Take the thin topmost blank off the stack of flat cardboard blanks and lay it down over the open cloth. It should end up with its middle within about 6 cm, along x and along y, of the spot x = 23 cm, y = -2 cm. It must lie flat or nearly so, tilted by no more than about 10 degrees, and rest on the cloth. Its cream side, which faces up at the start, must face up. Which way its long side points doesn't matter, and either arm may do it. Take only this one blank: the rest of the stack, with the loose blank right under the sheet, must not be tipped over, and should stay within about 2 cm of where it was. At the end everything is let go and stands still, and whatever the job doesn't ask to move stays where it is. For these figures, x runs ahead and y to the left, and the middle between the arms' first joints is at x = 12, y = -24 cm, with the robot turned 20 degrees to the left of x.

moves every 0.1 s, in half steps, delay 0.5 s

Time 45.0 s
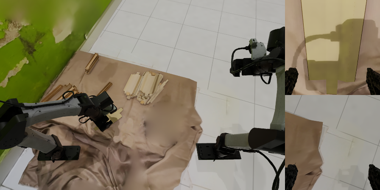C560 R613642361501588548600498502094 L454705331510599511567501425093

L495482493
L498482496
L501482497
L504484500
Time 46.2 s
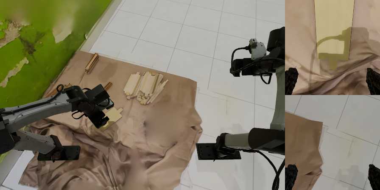C560 R613642361501588548600498502094 L451695329508599509566502425093

R442530557503482503460
R442532564505482502475
R438530568508480503492
R433532568508476503500
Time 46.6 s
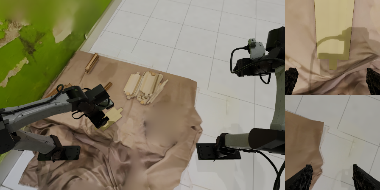C560 R610642362499588548600498505045 L451695329508599509566502425093

R450522556506482504500
R449524554508480503500
R441526556509474505500
R427532559509466507500
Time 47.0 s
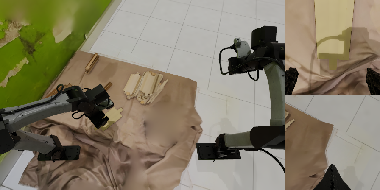C560 R601647368493588547599499516000 L451695329508599509566502425093

R421538564508462508500
R419540565508460508500
R421536560508460508500
R420536558510458509500
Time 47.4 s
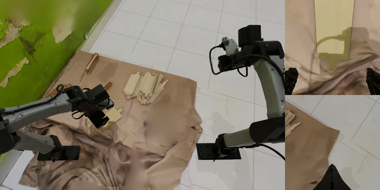C560 R594651375489588547597499525000 L451695329508599509566502425093

R420536556510458509500
R422532553510460509500
R421536553510458509500
R417534555510456509500
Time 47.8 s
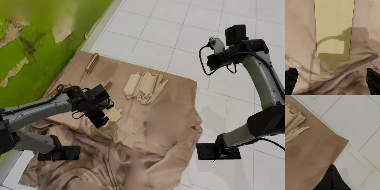C560 R583658384478587545590501543000 L451695329508599509566502425093

R419526554511458511500
R416522558513458510500
R415520556515456511500
R415520556515458511500
